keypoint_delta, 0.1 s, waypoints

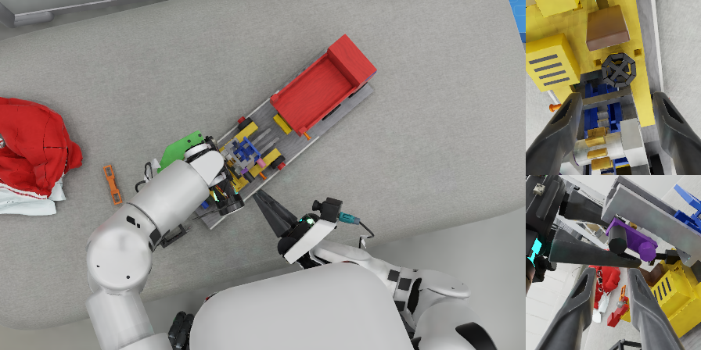R 11 905 46, -65 -1 76, 37 87 34, 19. L -74 929 103, 4 99 14, -45 -11 89, 41. Camera 1023, 1 100 9, 100 -1 0

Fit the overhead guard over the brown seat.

R499500500499496498503504501 L472490482499501502503501494
